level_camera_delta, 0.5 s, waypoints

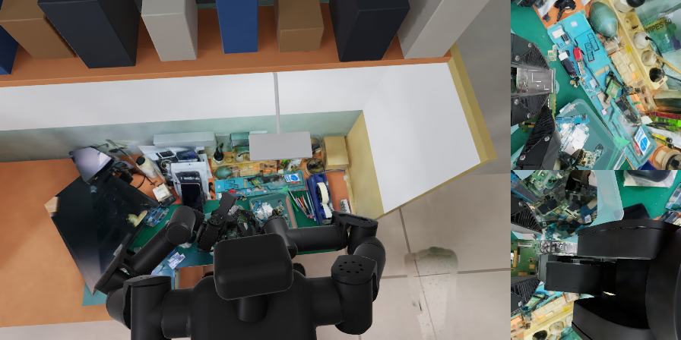R -57 1162 230, -36 67 65, 33 -55 76, 51. L -95 1155 256, 23 84 49, 89 2 -46, 30. Camera 1270, -1 94 34, 100 1 0

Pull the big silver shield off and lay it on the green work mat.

R501500501500500500493 L490472484500501500470
